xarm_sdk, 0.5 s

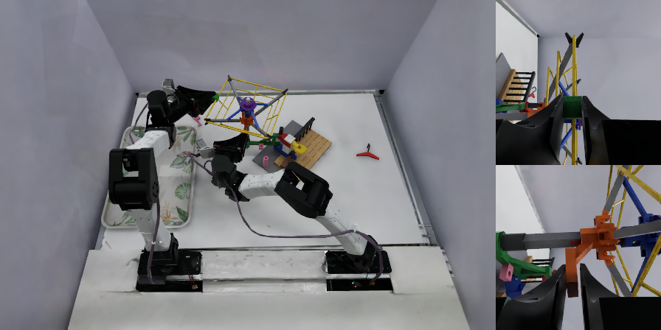R 399 68 166, 98 -19 1, -1 0 100, 14. L 500 175 265, 75 -66 -3, 3 -1 100, 18. Camera -173 54 959, 50 0 -87, -1 -100 0
right.set_servo_cartesian([399.4, 67.9, 166.3, 89.4, 0.0, 79.0])
right.set_gripper_position(148)
left.set_servo_cartesian([499.7, 174.5, 265.4, 91.9, 0.7, 48.4])
left.set_gripper_position(182)

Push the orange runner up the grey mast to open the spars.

right.set_servo_cartesian([399.4, 67.9, 169.3, 89.1, -0.9, 78.9])
right.set_gripper_position(137)
left.set_servo_cartesian([500.2, 174.6, 265.3, 91.8, 0.7, 48.0])
left.set_gripper_position(0)
